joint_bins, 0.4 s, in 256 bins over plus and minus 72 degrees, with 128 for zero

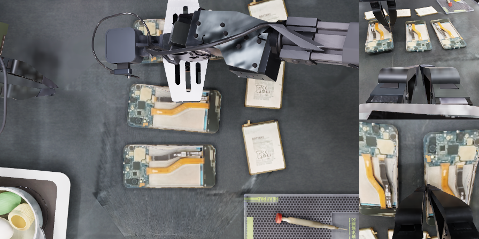R joints -12 26 6 4 50 -14, 88 -4 26, -2 15 -99, 100 3 -2, 1. L joints 42 -14 78 70 -47 -27, 39 195 82, -17 -85 -49, -98 19 0, 0. Camera -26 -17 865, 2 2 -100, 0 -100 -2

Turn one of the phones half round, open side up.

128 128 127 128 129 129 0 128 128 128 128 128 128 0
